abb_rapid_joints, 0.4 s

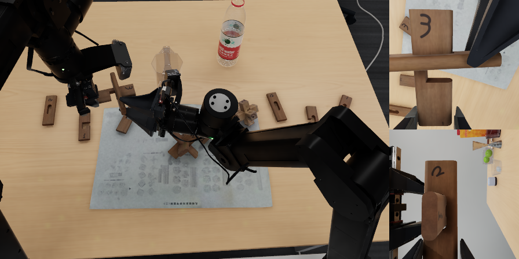R joints 42 113 55 67 -36 95, 324 108 191, 23 97 12, -3 13 -99, 28. L joints -18 109 118 -92 6 57, 343 174 202, 3 -14 -99, -97 -26 0, 28. Camera -1 4 704, 46 -5 -88, -5 -100 3
T_ROB_R: MoveAbsJ [42.4,113.2,55.0,66.9,-35.9,95.2], vmax, fine, tool0;
T_ROB_R: g_MoveTo 27.9;
T_ROB_L: MoveAbsJ [-17.5,108.8,117.7,-92.0,6.3,56.6], vmax, fine, tool0;
T_ROB_L: g_MoveTo 28.2;

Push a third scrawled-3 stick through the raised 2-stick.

T_ROB_R: MoveAbsJ [43.9,114.5,56.3,66.9,-35.5,95.6], vmax, fine, tool0;
T_ROB_R: g_MoveTo 0.0;
T_ROB_L: MoveAbsJ [-17.7,108.8,117.7,-92.0,6.9,56.3], vmax, fine, tool0;
T_ROB_L: g_MoveTo 0.2;
